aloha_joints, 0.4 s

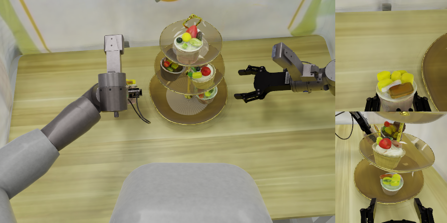R joints 60 45 -70 -44 49 -16 66, 569 -224 108, 29 85 -44, 95 -29 8, 70. L joints -59 26 69 -82 -113 35 63, 582 96 77, 55 -9 -83, -4 -100 8, 53. Camera -79 27 1047, 52 -4 -85, -7 -100 0
[-1.037, 0.449, 1.203, -1.430, -1.965, 0.603, 1.096, 0.76, 1.039, 0.784, -1.230, -0.767, 0.851, -0.272, 1.158, 0.99]

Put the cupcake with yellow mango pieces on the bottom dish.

[-0.964, 0.484, 1.306, -1.688, -1.783, 0.440, 1.152, 0.18, 1.039, 0.784, -1.230, -0.767, 0.851, -0.272, 1.158, 1.00]
